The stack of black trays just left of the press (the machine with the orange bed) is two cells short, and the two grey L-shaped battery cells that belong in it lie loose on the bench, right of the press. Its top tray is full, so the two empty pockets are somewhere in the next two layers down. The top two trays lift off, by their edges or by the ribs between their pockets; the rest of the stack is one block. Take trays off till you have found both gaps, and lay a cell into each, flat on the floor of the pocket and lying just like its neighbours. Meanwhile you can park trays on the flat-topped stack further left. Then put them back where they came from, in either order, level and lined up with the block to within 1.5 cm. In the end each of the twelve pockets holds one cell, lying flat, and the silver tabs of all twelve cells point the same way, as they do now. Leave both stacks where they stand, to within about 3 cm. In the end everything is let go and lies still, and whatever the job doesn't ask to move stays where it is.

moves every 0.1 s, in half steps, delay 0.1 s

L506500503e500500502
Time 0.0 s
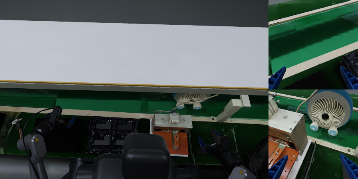C565 R613778304474557578595500532101e592750200 L405780337532560574591502459101e404754229

L523500510500506498500e498504510
L551502520499512494500e498506524
L576500531499516492500e496508536
L598500534499522492500e497510546
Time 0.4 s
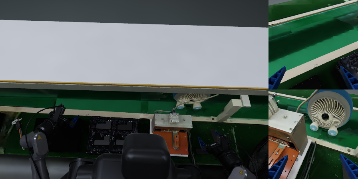C565 R613778304474557578595500532101e592750200 L412781340537559571589499454101e404755232

L620496536497528491500e497510556
L637494532497532491500e497508566
L650490526497536493500e498506573
L660488514495538495500e501504579
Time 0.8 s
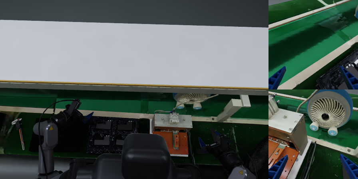C565 R613778304474557578595500532101e592750200 L437780346554558561578493437101e404757243

L666486502496542497500e503498584
L664488486496544501500e504492588
L659492471493544505500e508486590
L647496457494546511500e511480593
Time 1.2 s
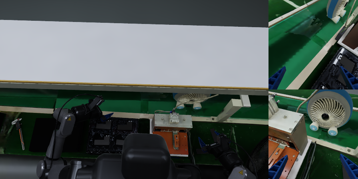C565 R613778304474557578595500532101e592750200 L471778345570559540556488418101e404756260

L631502444494544515500e514472591
L612510435495542519500e514466587
L590520429496542526500e517460584
L566528428497538530500e517454582
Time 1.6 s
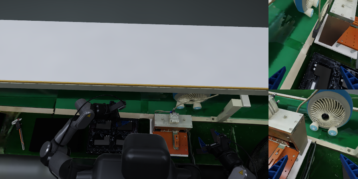C565 R613778304474557578595500532101e592750200 L496780333571569514530488405101e407750278

L541534432499534532500e518448574
L516540436499530534500e517444568
L497542445500526536500e519442560
L477544456502524539500e520442554
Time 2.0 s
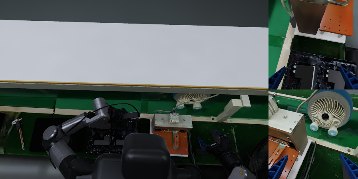C565 R613778304474557578595500532101e592750200 L504788319554584497510490401101e411740293

L463542466504520539500e519440548
L451538478506514537500e516440539
L441532486506510535500e513444532
L438526494507508534500e512448526
